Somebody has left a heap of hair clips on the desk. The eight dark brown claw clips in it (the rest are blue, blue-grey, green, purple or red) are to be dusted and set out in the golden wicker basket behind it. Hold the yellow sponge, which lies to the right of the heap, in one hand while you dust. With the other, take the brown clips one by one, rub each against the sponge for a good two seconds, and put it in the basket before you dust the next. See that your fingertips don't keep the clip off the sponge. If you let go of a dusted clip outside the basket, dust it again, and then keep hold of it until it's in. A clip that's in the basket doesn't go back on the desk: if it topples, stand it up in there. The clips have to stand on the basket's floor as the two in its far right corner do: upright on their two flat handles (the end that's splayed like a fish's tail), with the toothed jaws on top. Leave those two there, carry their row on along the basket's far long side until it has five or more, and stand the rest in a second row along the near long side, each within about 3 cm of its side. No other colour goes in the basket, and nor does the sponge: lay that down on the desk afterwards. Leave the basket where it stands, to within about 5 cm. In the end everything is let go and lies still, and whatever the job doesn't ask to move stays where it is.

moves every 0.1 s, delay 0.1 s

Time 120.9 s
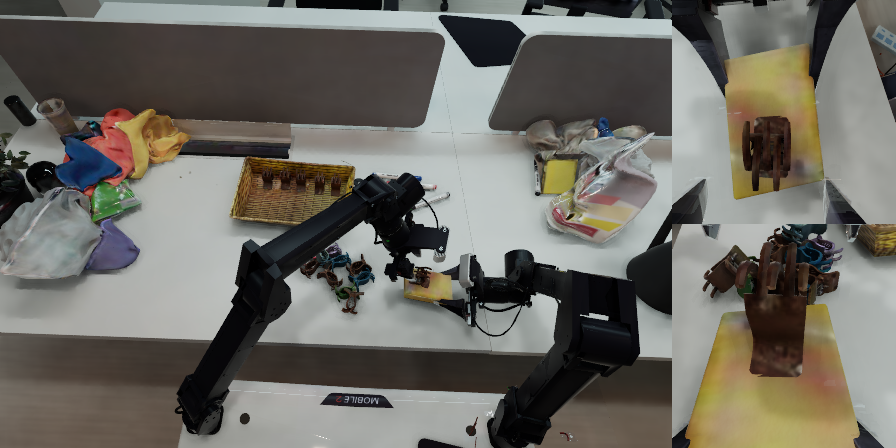C556 R555710349409535520522501598060 L546696353549585481468498405049

R502504500 L510519495
R502505500 L505511499
R502505500 L504508502
R502504500 L502504502501498500494
R502504500 L500503502501499501494
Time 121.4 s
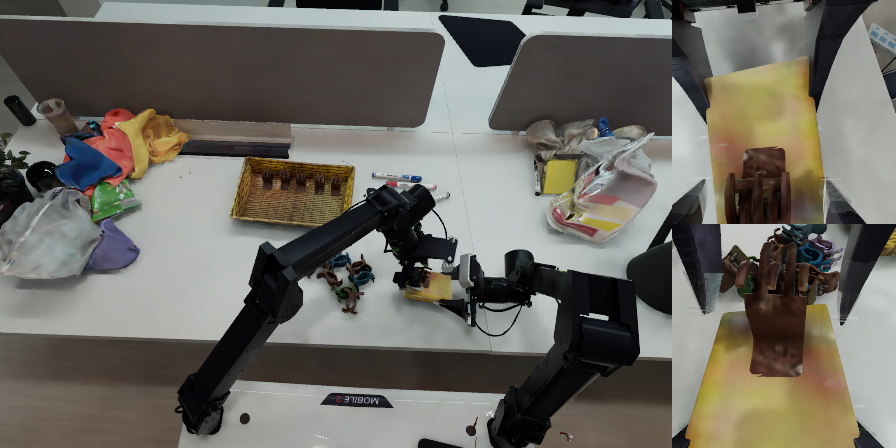C556 R555710349409535520522501598060 L549701351547586479467496406049

R502505500 L500501502501499501488
R502505500 L499500503501499501488
R502504500 L499501502501499501492
R502504500 L499502502
R502505500 L499501502
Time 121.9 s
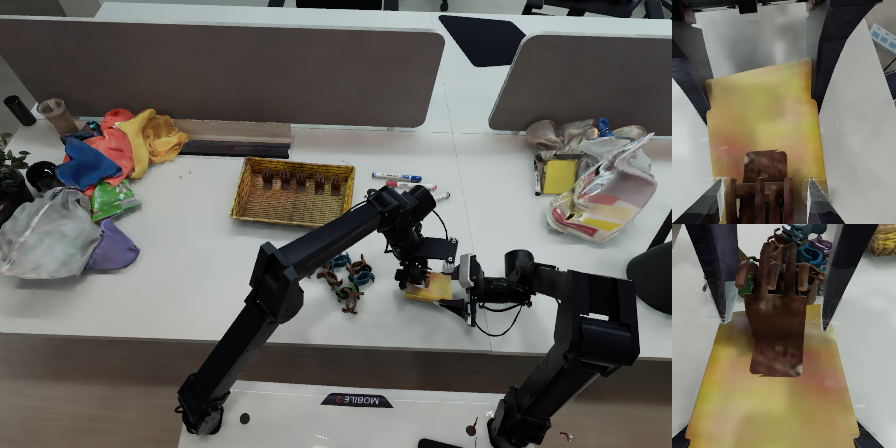C556 R555710349409535520522501598060 L549702351548586480467496406033

R502505500 L499501502
R502504500 L499501502
R502505500 L499501502501499501494
R502505500 L499501502501499501494
R502504500 L499501502501499501488
R502504500 L499501502501499501488
R502505500 L498501502501499501488
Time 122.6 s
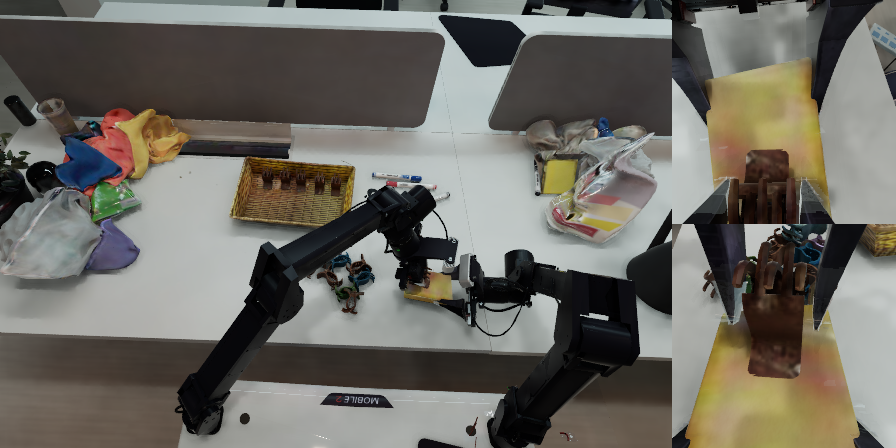C556 R555710349409535520522501598060 L549702351547586480467496406025

R502505500 L499501501500499500494
R502504500 L499500501500499500494
R502504500 L499499501500499500494
R502504500 L499499501500499500504
R502504500 L499498501
R502504500 L499498501
R502504500 L499498501
R501504500 L499498501
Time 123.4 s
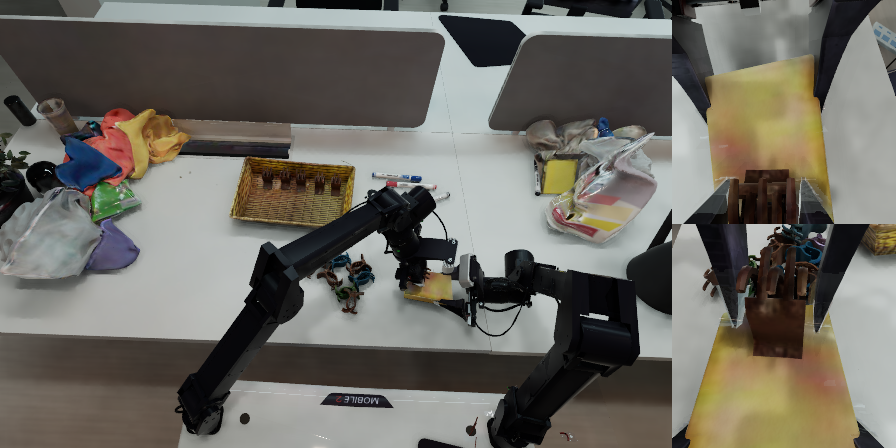C556 R555710349409536520522501598060 L549702351547586480468496405025

R501503500 L499498501
R501503500 L499498501
R501503500 L499499501
R500502500
R500502500
R501503500
R500503500
R500502500
R501502500
R501503500
R500503500
R500502500 L500504497
R500502500 L499509493
R500502500 L505508492
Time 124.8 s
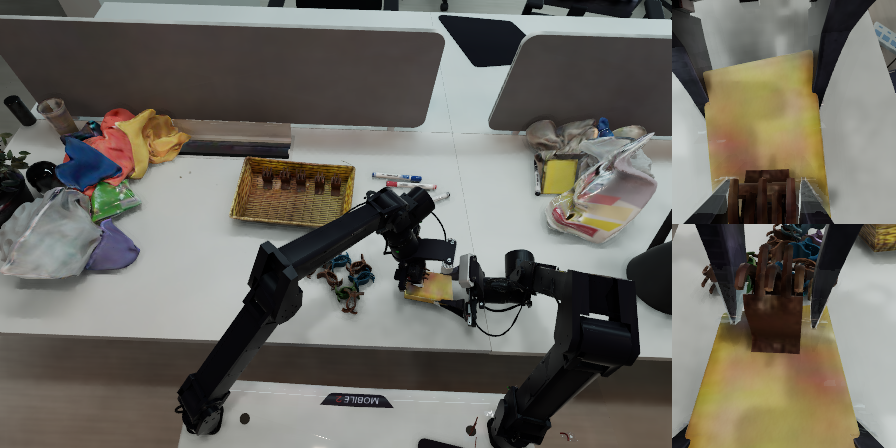C556 R556711349409537520522502597060 L549704350548586481468496405025

L509506491
L510505500
L509505511
L499506514
L490506510
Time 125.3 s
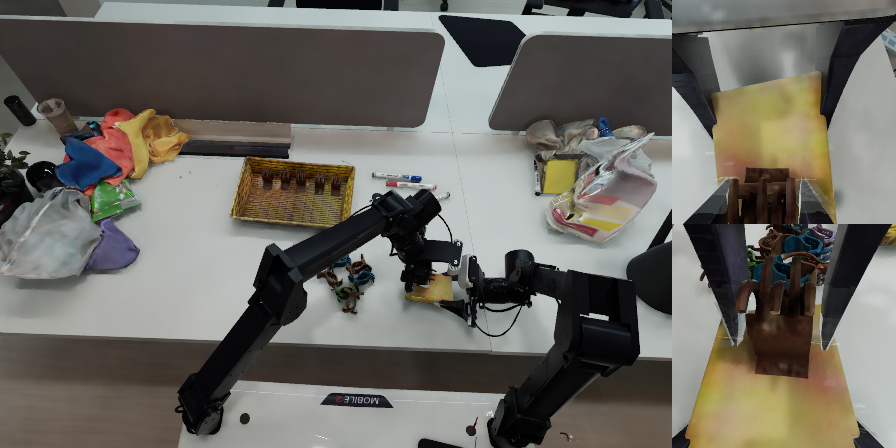C556 R556711349410538520522501598060 L552704352549585481469497405025

L486506499
L487505488
L493504482
R500498500 L500504480
L508504487
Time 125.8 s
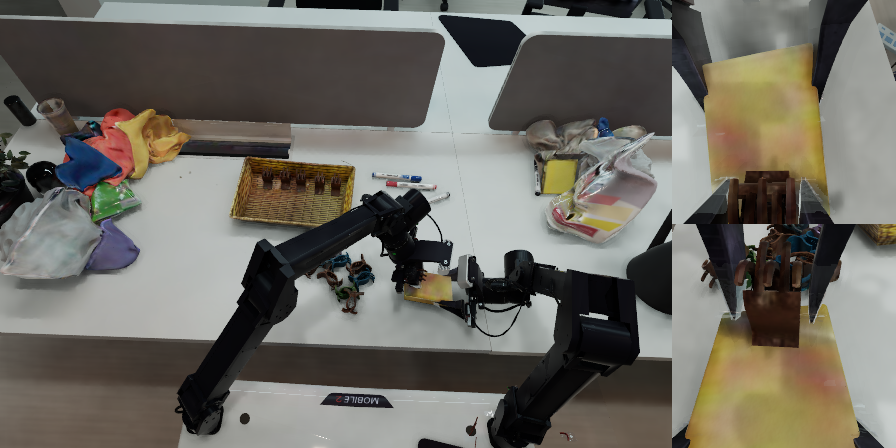C556 R556711349410538520522502598060 L548704349548586482469497405025

L513504494
L511504508
L506506516
L496507515
L489507511
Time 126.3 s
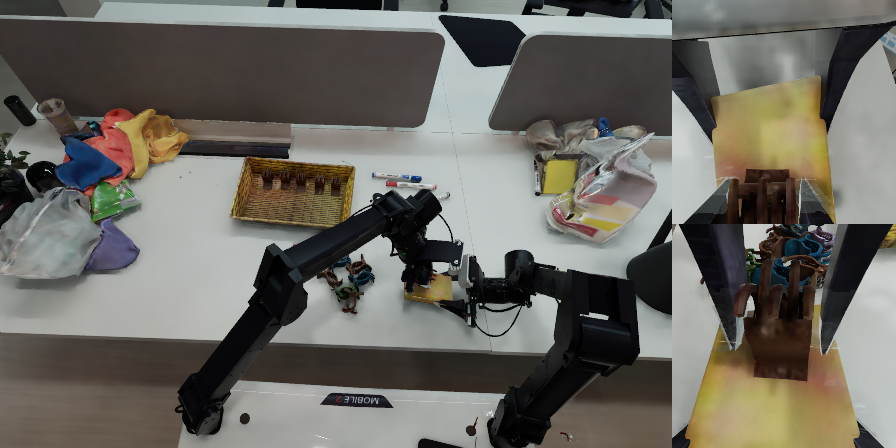C556 R556711349409537520522501597060 L552704352549585481469497405025

L486507499
L486506489
L492505483
L500505480
L508505486
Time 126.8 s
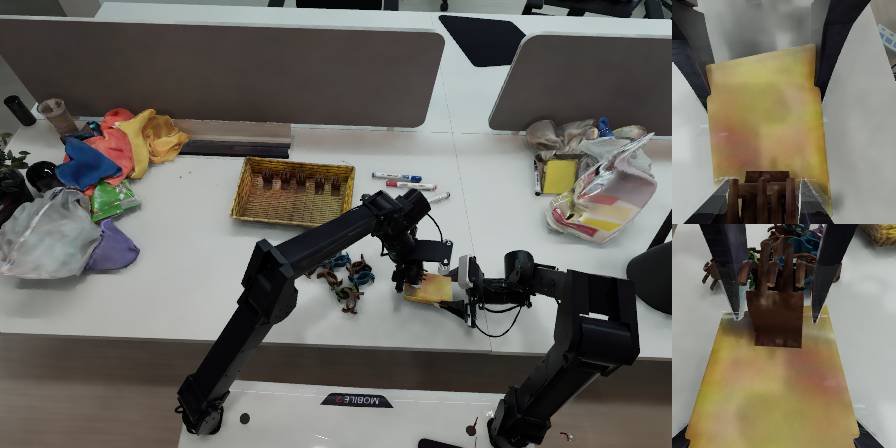C556 R556711348409537520522502598060 L548704349549586482469497405025

L512504493
L510505507
L506506516
L497507515
L489507512
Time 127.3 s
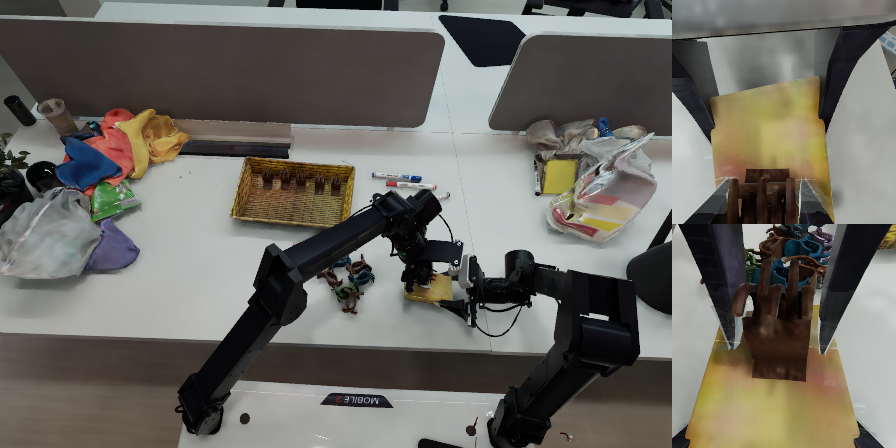C556 R556711349409537520522501598060 L553703351549585481469497405025

L486507500
L486507489
L492506482
L499505479
L507505488
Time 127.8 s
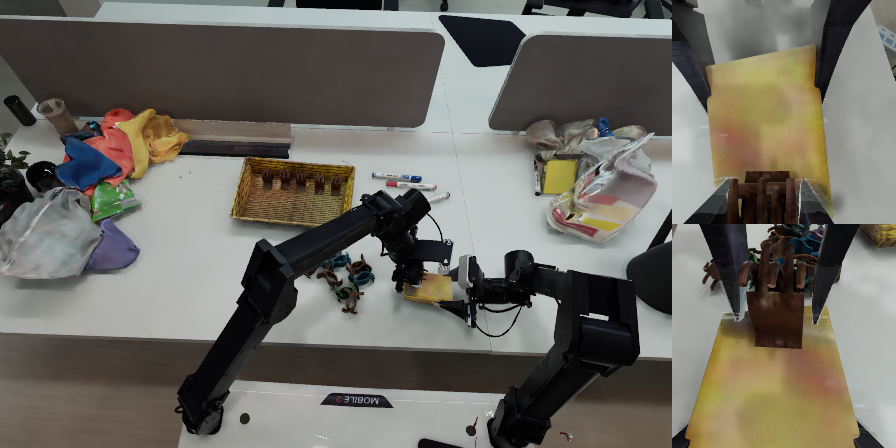C556 R556711349409537520522502598060 L548704350549585482469497405025

L510505497
L505506506
L500507508
L498506505
L498506502
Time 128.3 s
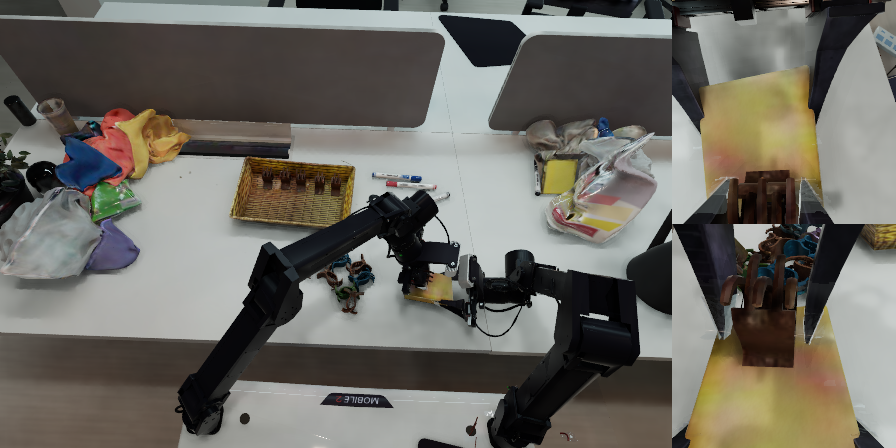C556 R556711349409537520522501597060 L551703350549585481469497405025

L498507501
L499507500
L499506500
L499506500
L499506500
L499506500
L499507500
L499506500
L499506499
L499506499
L499506499
L493492505499496504500
L488477510498491506500
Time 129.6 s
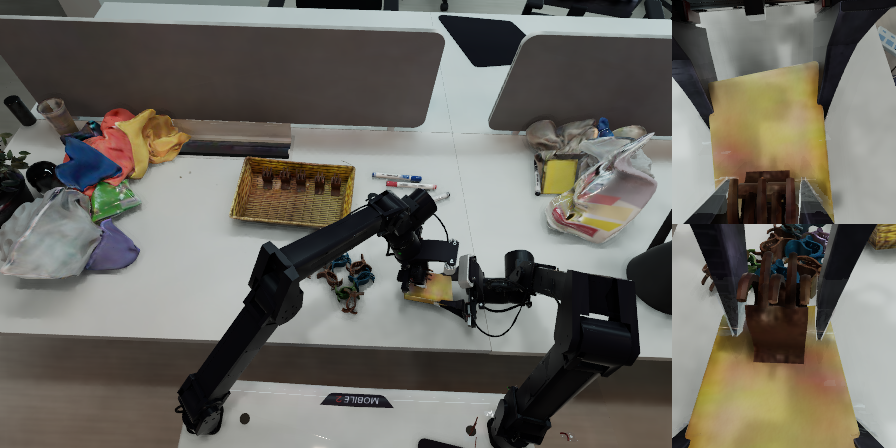C556 R556711349409537520522501598060 L550703351548586481469497405025

L473474523497477509500
L460480533496465512500
L452491542497458513500
L453492544500456511500
L454495544502456508500
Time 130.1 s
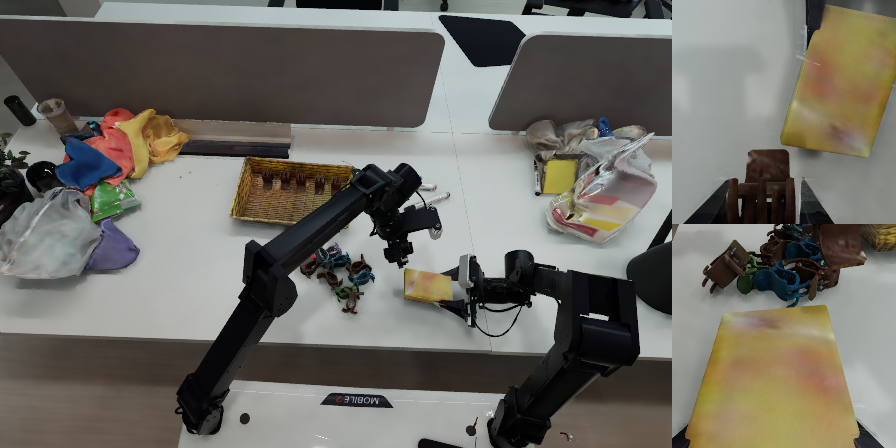C556 R555711349409536520522501598060 L534695367536593502520494402025

L456498544503456506500
L455497546505455503500
L455497546507455501500
L456496546509455498500
L457497546510455496500
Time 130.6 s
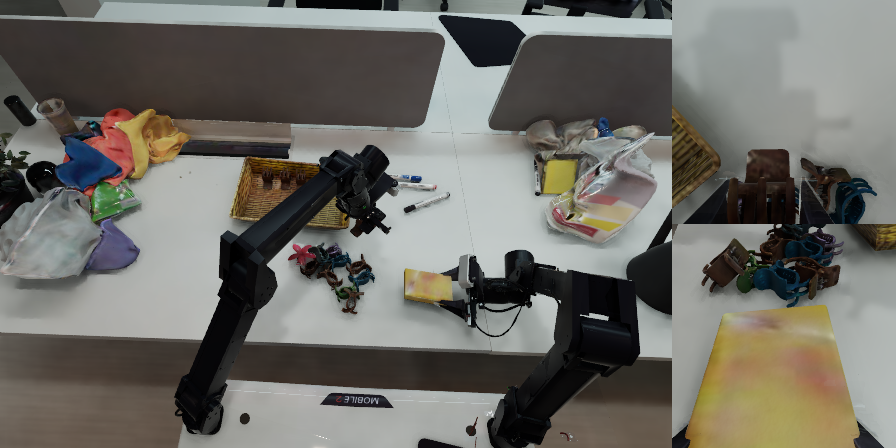C556 R556711349409537520522501598060 L515695386520595525573503432025

L459501544511457494500
L460504542512459493500
L472503532510470494500
L482501523508479495500
L493498512505490496500
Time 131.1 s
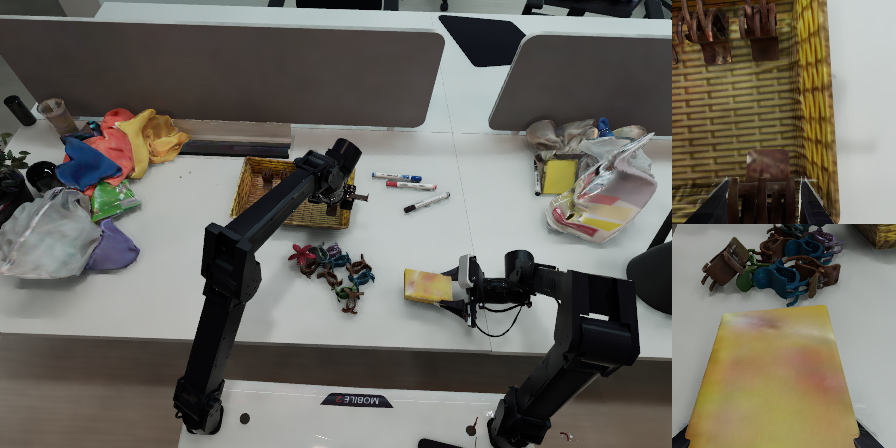C556 R556711349409537520522501598060 L498699403504589545599503484025

L497497506503495498500
L499495504503498499500
L500494503
L500495503
L500495502
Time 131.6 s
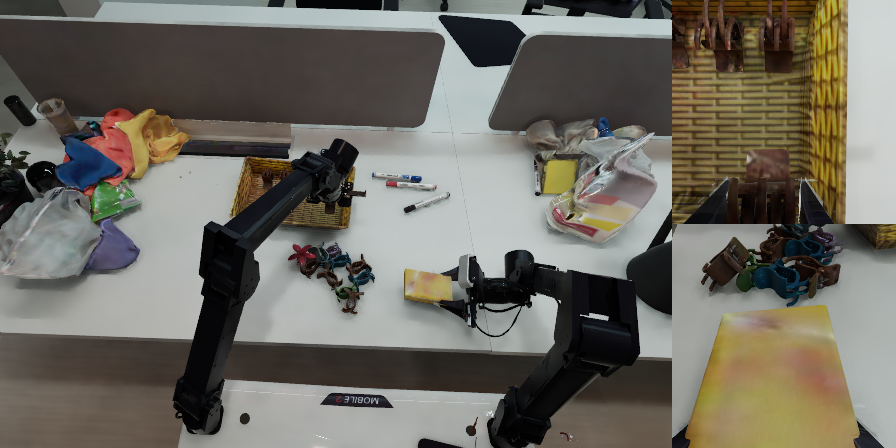C556 R556711349409537520522501598060 L497699405504588547599501490025

L500495502
L499495502
L499496502
L500496502
L500495503
L500495503
L500495502
L500496502
L500496502
L498511501
L497527500
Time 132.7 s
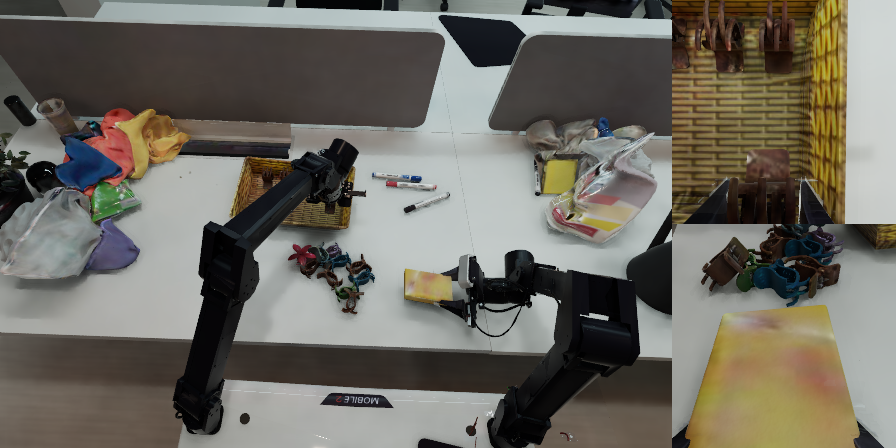C556 R556711349409537520522501598060 L497700405504588547599501490025

L498536502
L500535505
L501523507503499500500
L501517506
L500510504
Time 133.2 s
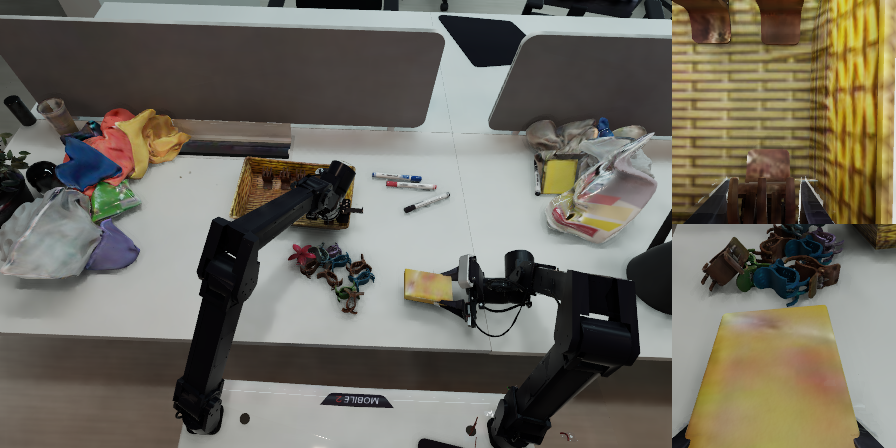C556 R556711349409537520522501598060 L496715404504588547600501490025

L500507503
L499503503
L499503503
L499503502501500501514
L499502502501500501510
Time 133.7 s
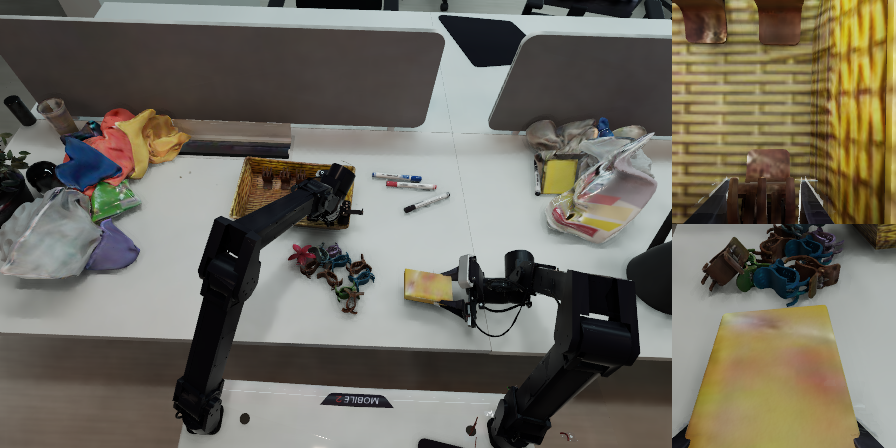C556 R556711349409537520522501598060 L497716404504588548600501491029

L499502502501499501505
L499501502
L499501502
L499501502
L499500502
L500500502
L499500502
L499500502
L500500502
L500500502
L500500502
L500500502
L499500502
L500500502
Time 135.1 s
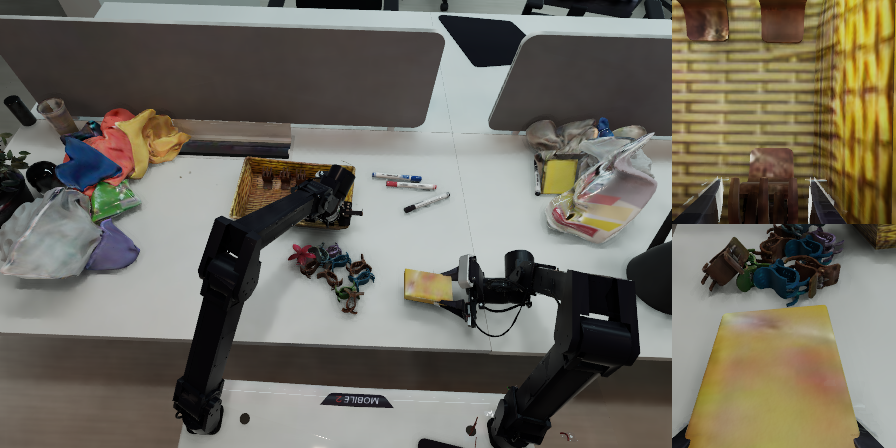C556 R556711349409537520522501598060 L496717404503587549600501491035

hold
hold
R500500500500500501490 L501485497
R500500500500500502490 L501469493
R500500501500500504490 L501458486498510505500
R500498501501500505490 L500453482496518510500
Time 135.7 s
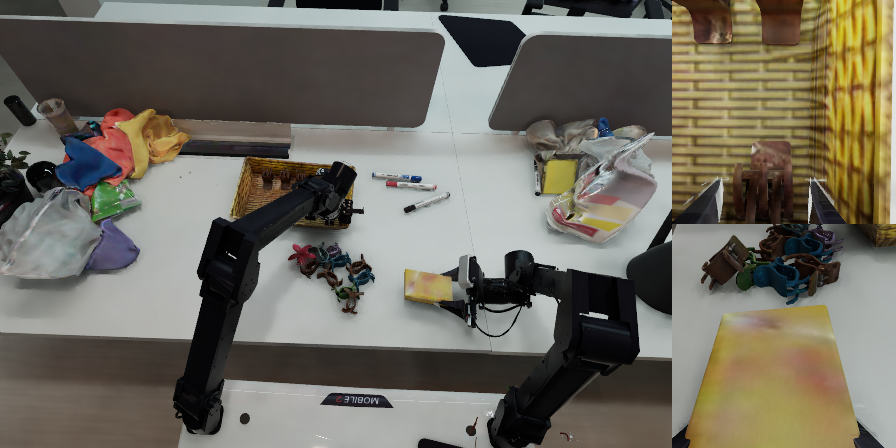C556 R556712349409537520522502597060 L497711403503588548599503490035

R499497500501500504490 L500462475493531517500
R499496500501500503490 L501471469490539521500
R499497500 L502479465489544522505
R499497500 L502482464489545521505
R499498500 L502489462489546519500
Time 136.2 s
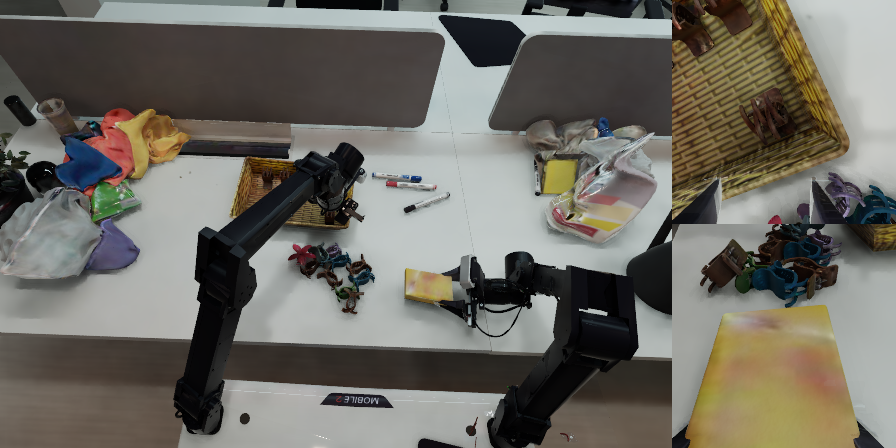C556 R556712349408535520522502597060 L497695391501593536573524436038

R499498500 L502491461489546517500
R499497500 L502496460489547515500
R499497499 L502500460489547513500
R499497499 L502507462489548511500
R499497500 L502513465489548510500
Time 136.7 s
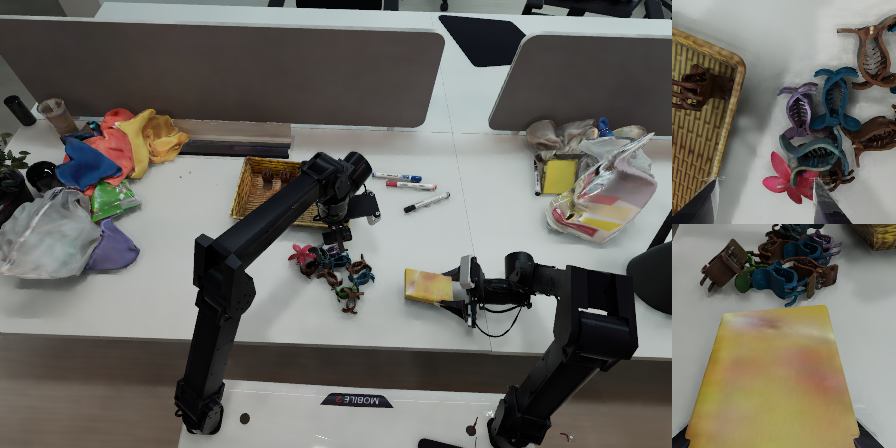C556 R556712349408535520522502597060 L498694374500598521508521402039

R499497499 L503520468489549509500
R499497499 L503524470488549507500
R499497499 L503527474488547504500
R499497499 L503528476489545502500
R499497499 L504521482492535501500
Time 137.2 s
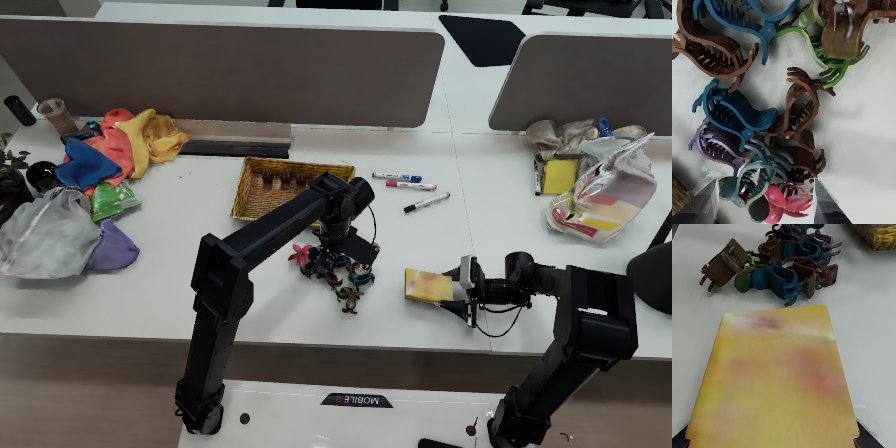C556 R556712349408534520522502597060 L497704363497600505445503416039

R499498499 L504514486494525500500
R499498499 L503507492496513499500
R499498500 L501504494497506499500
R499498499 L501501496498502499500
R499498499 L500501496
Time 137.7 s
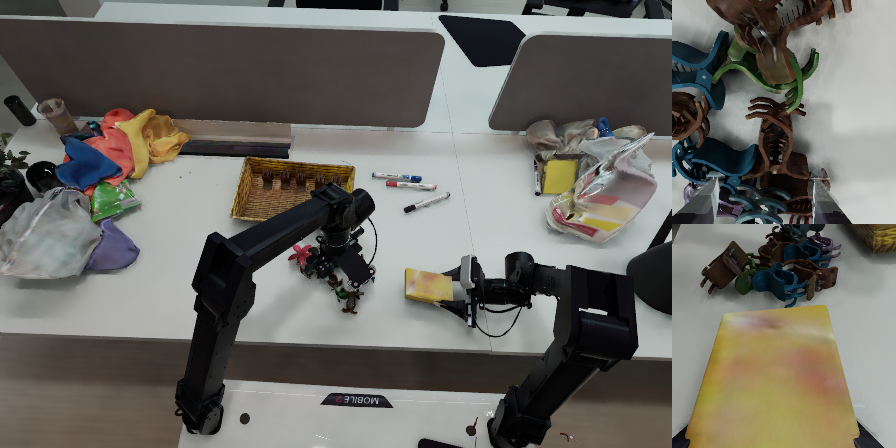C556 R556711349408534521522502597060 L498709360498600501424499435039

R499498500 L500501496
R499498499 L500501496
R499498499 L500500496
R499498499 L500500496
L500500495
R499498499 L500500495
L500500496
L500500496
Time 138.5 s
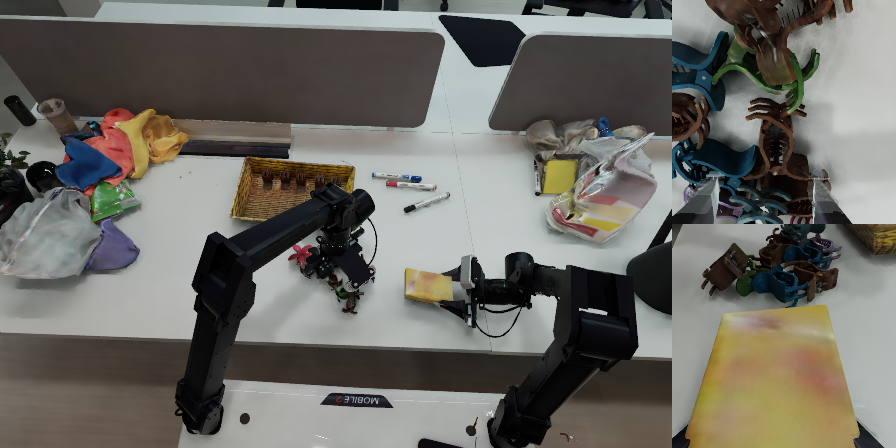C556 R556711349408533521522502597060 L498709360498600501424499435039

L500500496
L500500496
L500500496
L500500496
L499500497
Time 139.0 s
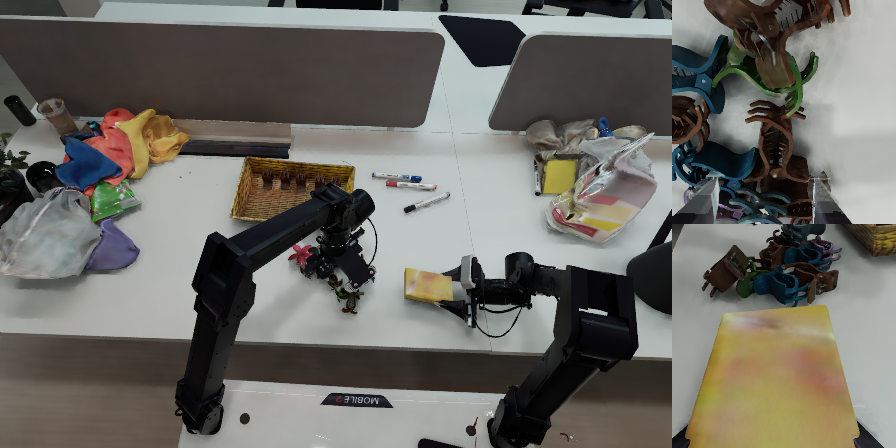C556 R556711349408533521522502597060 L498709359498600500424499435039

hold
hold
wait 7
L500515500
L500530500
L501533501
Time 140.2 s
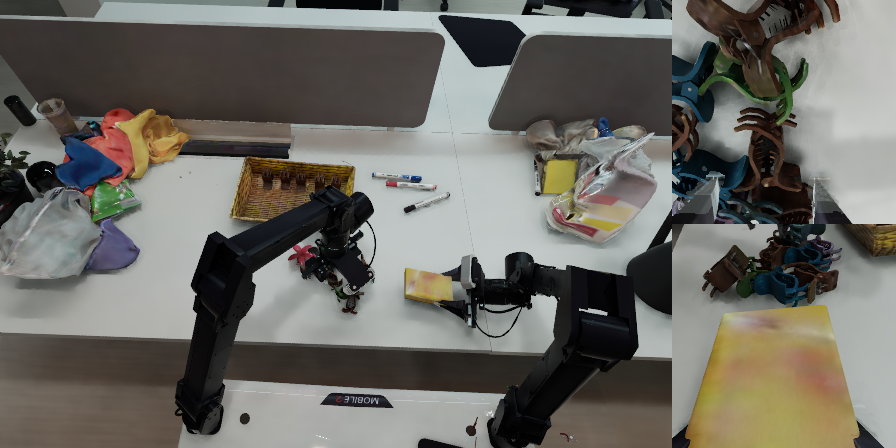C556 R556711349408533521522502597060 L497714358498600498424497435039

L503529503
L503521503
L502514503
L501508502
L501505502
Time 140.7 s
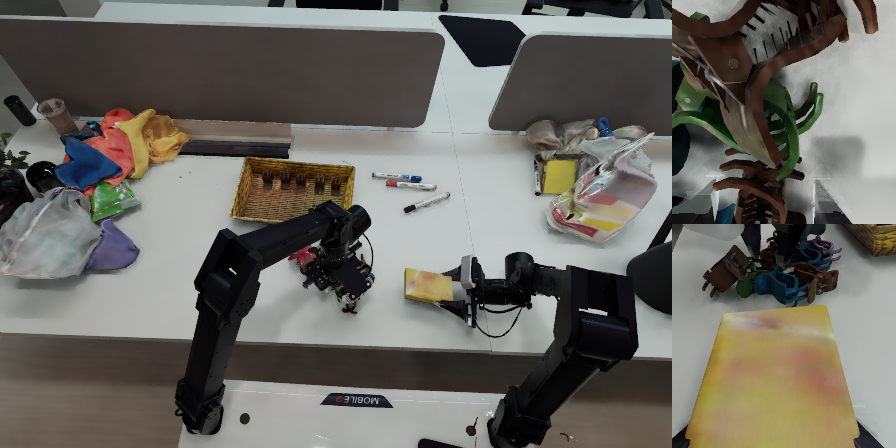C556 R556711349408533521522502597060 L498721358499600499424498435039

L501504501499500500495
L500503501499500500495
L501502501500500500493
L501502501500500500493
L501502501500500500493
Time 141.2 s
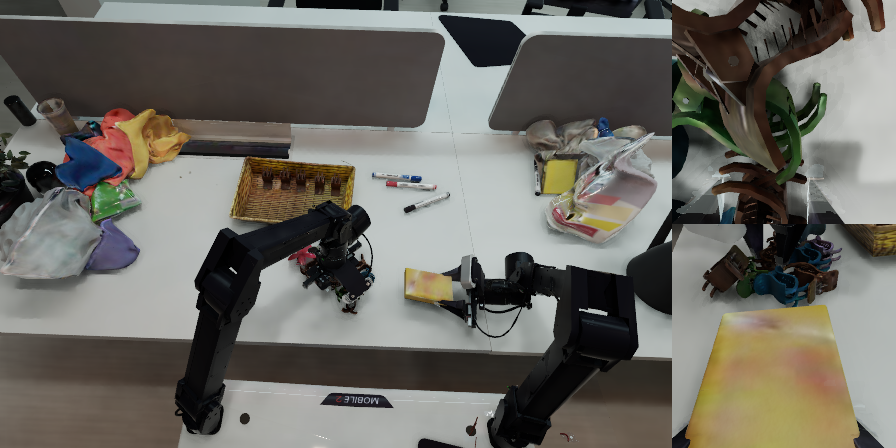C556 R556711349408533521522502597060 L498722358499600499424498435032

L501502500
L501502500
L501502500
L501502500
L501502500
L501502500500500500495
L501502500500500500495
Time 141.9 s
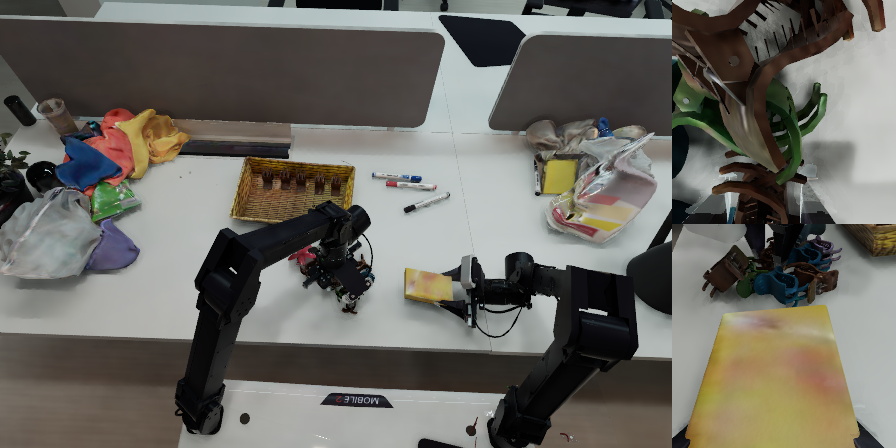C556 R556711349408533521522502597060 L498722358499600499424498435025

L500502500500500500493
L500501500500500501493
L500501500500500501493
L500501500500500500493
L500501500500500500495
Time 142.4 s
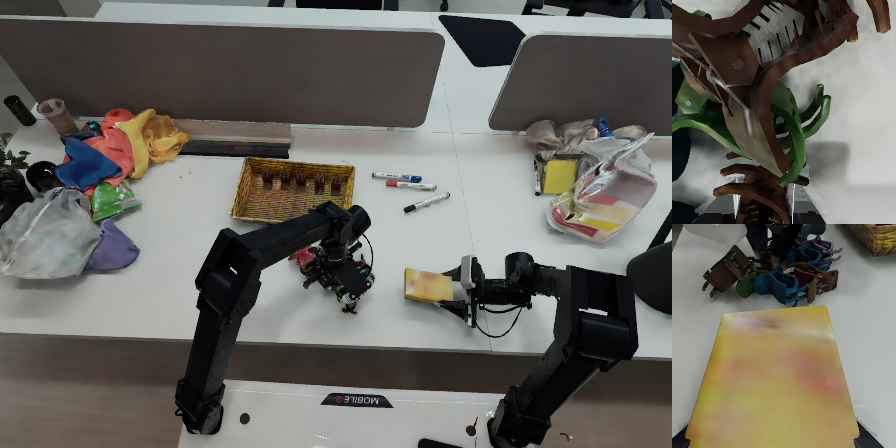C556 R556711349408533521522502597060 L498722358499600499424498435019

L500501500500500501495
L500501500500500501506
hold
L500492500
L499483500
L499474500
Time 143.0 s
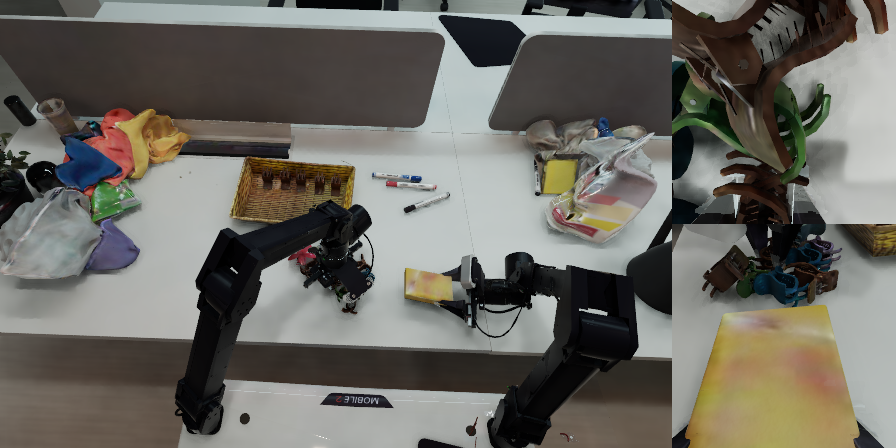C556 R556711349408533521522502597060 L498720358499600498424498435019

L498468500
L498464500
L498463499
L498471498
L497480497
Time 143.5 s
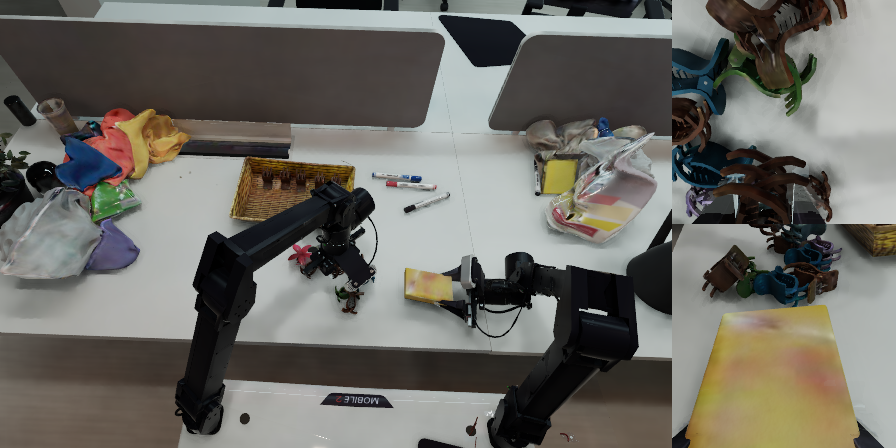C556 R556711349408533521522502597060 L499706359499600499423498436019

L497490498
L498494499
L499496500
L500496500
L500496501
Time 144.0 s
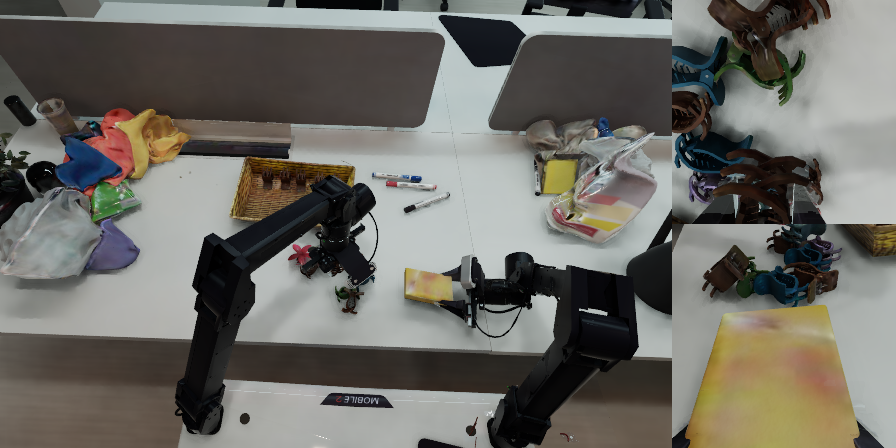C556 R556711349408533521522502597060 L498704359498600498423497436019

L500496501
L499497500
L499498500
L499498500
L499498500
L499498500
L499497500
L499497501
L499498501
L499498500
L499498500
L513486500511489495500
L527475499521478491500
L537471500528473486500
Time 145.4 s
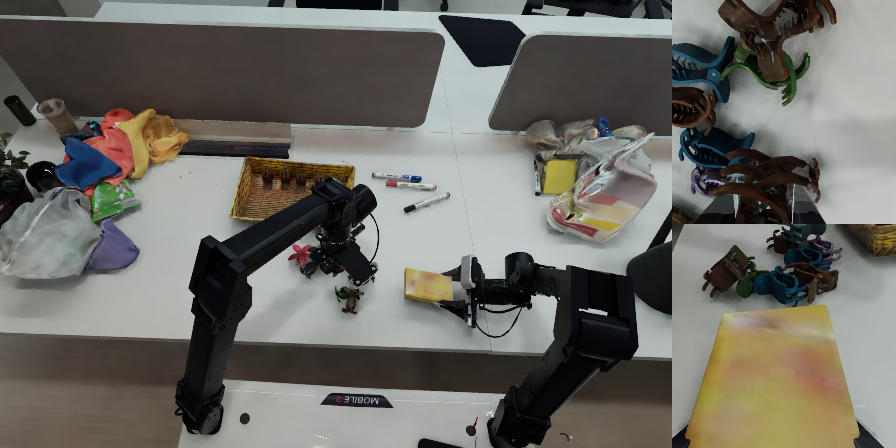C556 R556711349408533521522502597060 L502700357502600509430508429019

L536477503530473484500
L532485506530473481500
L532487507530474478500
L533489507529475474500
L533489507528476472500
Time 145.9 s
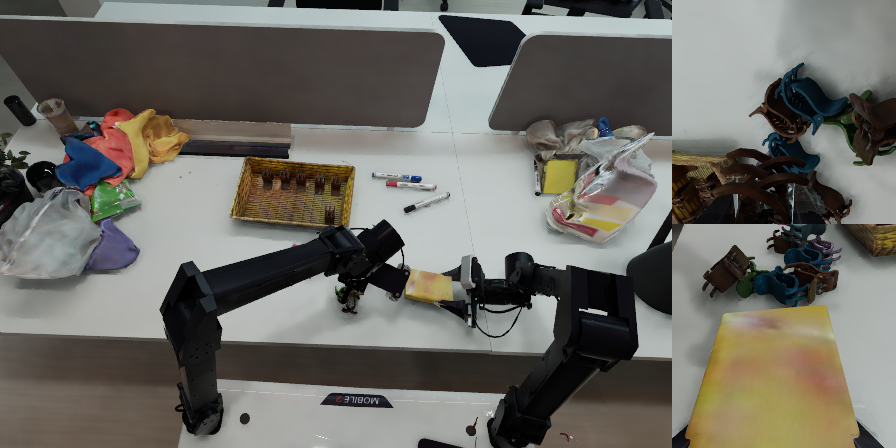C556 R556711349408533521522502597060 L517695355516583553467556424019

L531489507526476468500
L530488506524476465500
L528486506521477461500
L527486505519478458500
L525489504515480456500
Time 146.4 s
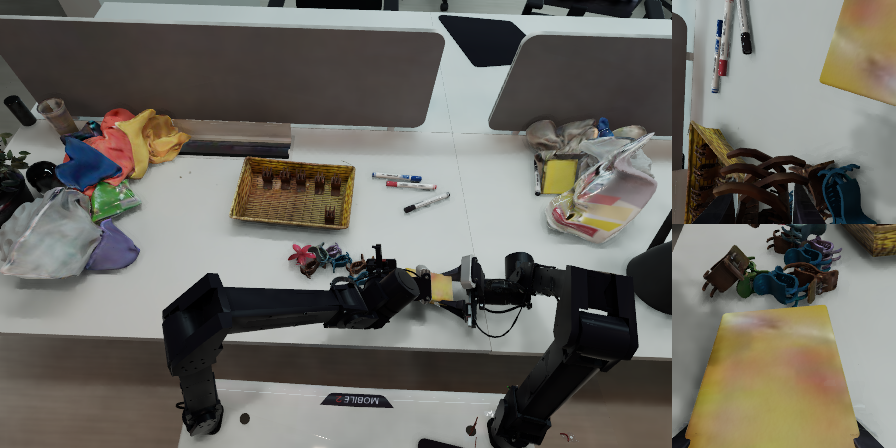C556 R556711349408533521522502597060 L529695355527553580518579442019

L525489503512482454500
L524488502510485452500
L523488501508487451500
L522489501506489450500
L522489500504491449500
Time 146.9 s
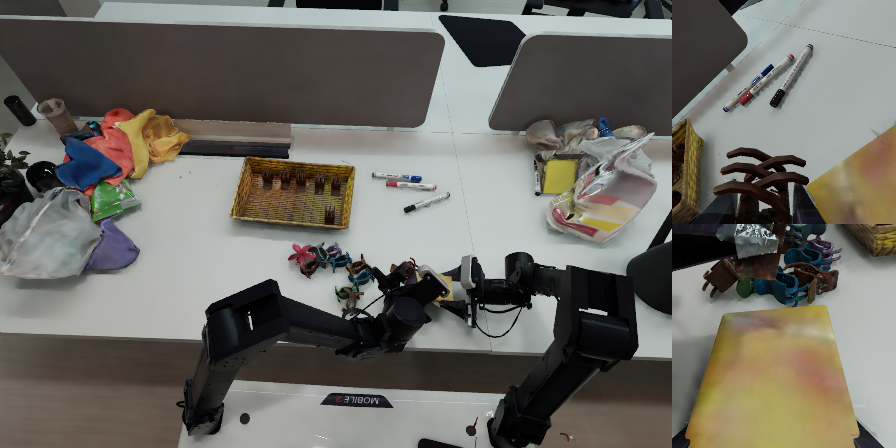C556 R556711349408533521522502597060 L541694354532521592576553461019

L520495500503494453500
L517502499503496458500
L508510500502498474500
L502512500501499486500
L499508501501499493500
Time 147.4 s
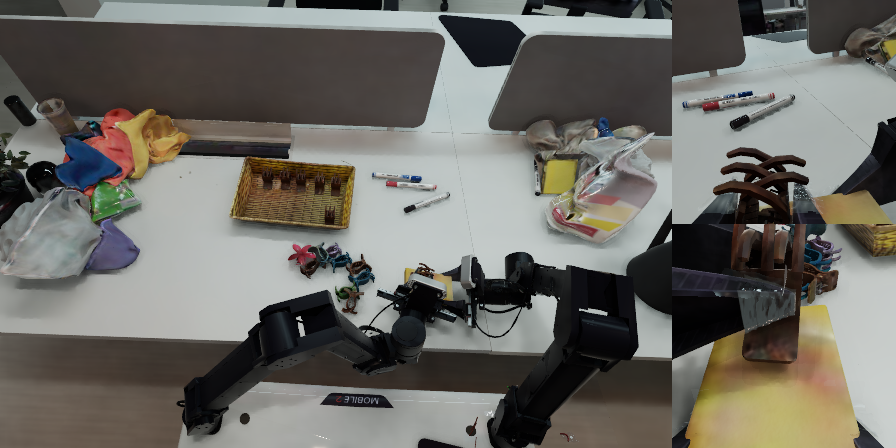C556 R556711349408533521522502597060 L549698353532503595594507467019

L498506501500499496500
L499502501500499497500
L499501502501499497500
L498500502
L498498501
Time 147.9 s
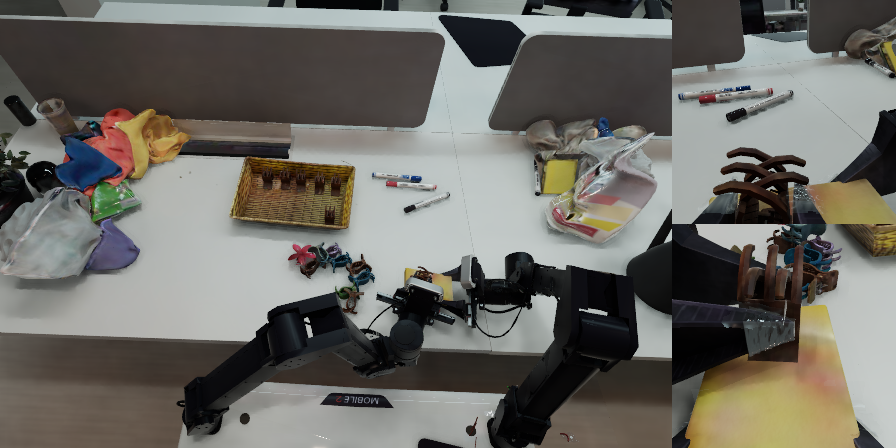C556 R556711349408533521522502597060 L549701353532502595595503468019

L499498501500499498532
L499498501500499499532
L498499501500499499521
L498498501
L498497501
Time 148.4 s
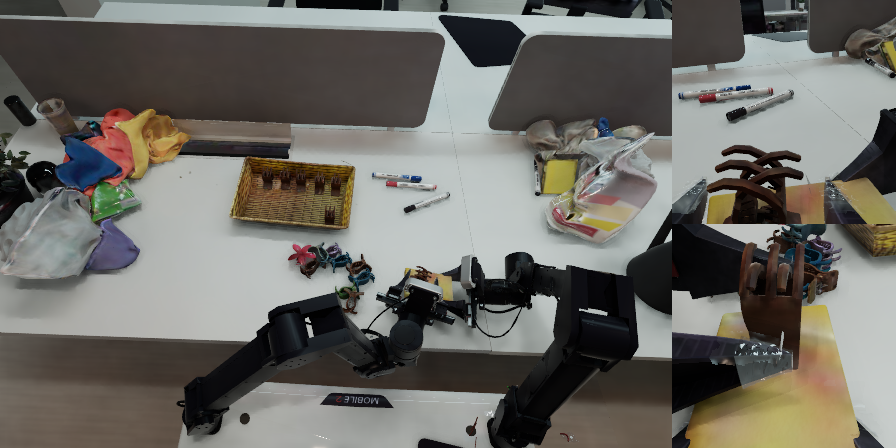C556 R556711349408533521522502597060 L549702353532502595595504468050

L498497501
L498497501
L496487493
L493476485
L494473483500502509500
L495477487499505521500
L496489496498509533500
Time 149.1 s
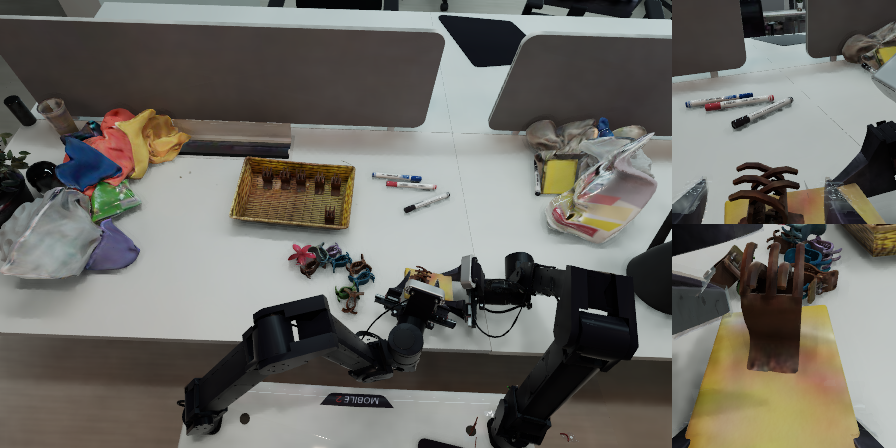C556 R556711349408533521522502597060 L547693348534505594593512466050

L498497500497514539500
L499503502495518540500
L498505503493521538500
L499504503490524533500
L500504502487526530500
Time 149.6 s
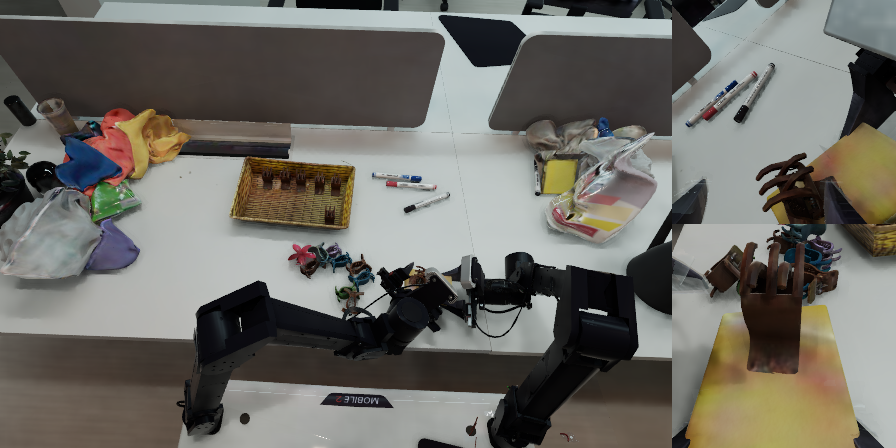C556 R556711349408533521522502597060 L546692349548536580559554440050

L500504501484527525500
L498504501482528522500
L498504500479528518500
L498504499477528515500
L497507498474527514500
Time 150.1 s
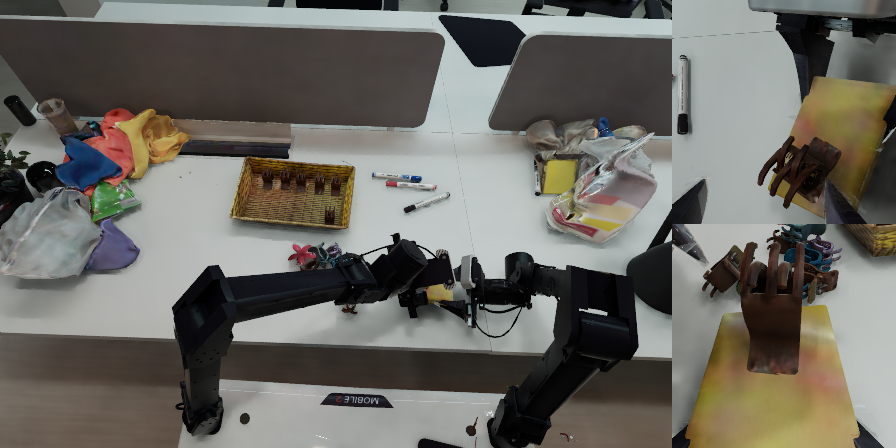C556 R556711349408533521522502597060 L546691352557571542512543410050

L496508497473527513500
L496506497473525511500
L494505496474523510500
L494505495480518507500
L494505493486514505500
